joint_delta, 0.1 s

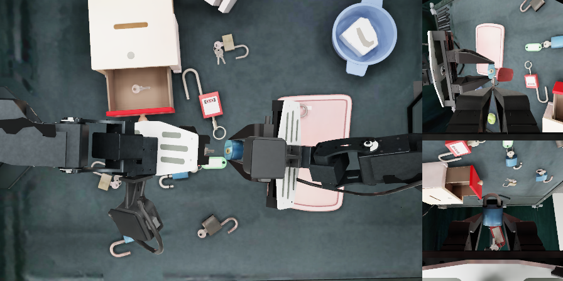R joints 6 -9 31 -31 19 37, -32 -18 186, 5 79 -61, -100 7 0, 29. L joints -3 -10 13 0 49 91, -22 36 243, -4 -61 -79, 5 79 -61, 1. Camera -2 16 869, -2 0 -100, -1 -100 0

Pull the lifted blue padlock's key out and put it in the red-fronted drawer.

R496502500510517489471 L506497506499502507499
